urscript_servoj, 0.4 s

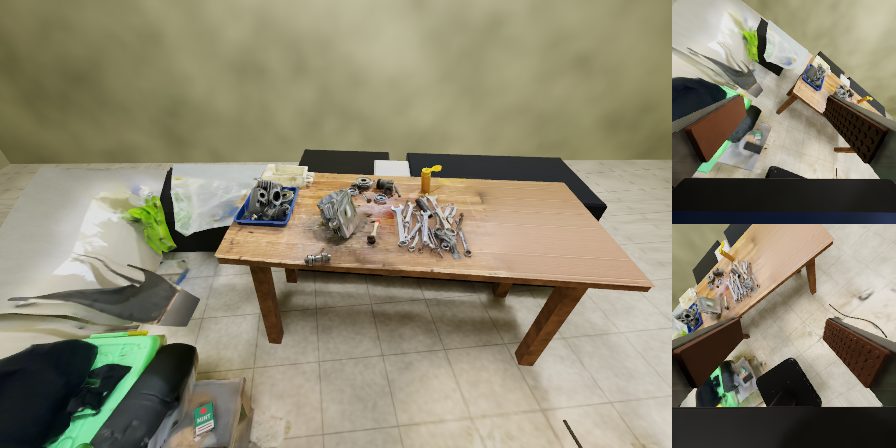R joints 98 -45 -150 -57 -145 -84, 249 -506 465, 56 -1 -83, -53 -77 -36, 75. L joints -94 -73 -145 105 -129 150, 326 530 461, 77 -1 -63, 32 -86 40, 75. Torso joints 30. Base. Camera 16 -4 734, 79 1 -62, 0 -100 -1
servoj([1.7142, -0.7902, -2.6179, -1.0018, -2.5249, -1.4606]) # right
rq_move(0) # right
servoj([-1.6427, -1.2683, -2.5241, 1.8341, -2.2461, 2.6183]) # left
rq_move(0) # left
set_torso([0.030])
set_base([0.000, 0.000, 0.0000])

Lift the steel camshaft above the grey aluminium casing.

set_base([0.020, 0.001, -0.0015])
